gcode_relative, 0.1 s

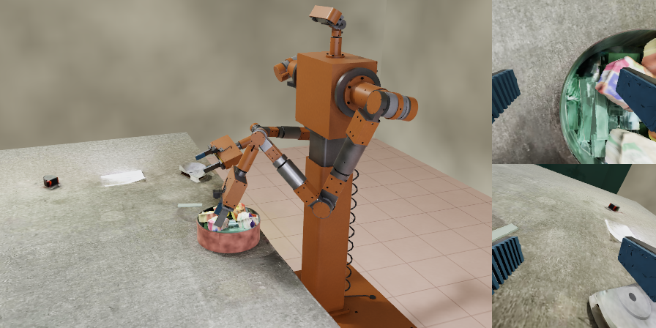R 389 -384 114, 94 1 -33, 11 -96 27, 88. L 486 162 128, 44 -8 -90, -28 -96 -5, 88. Camera 941 1680 888, -32 -88 -34, -94 34 0

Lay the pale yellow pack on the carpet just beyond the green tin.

T2 G91 G1 X2.2 Y-18.9 Z-3.9 A0.4 B3.6 C-1.4 S88.0
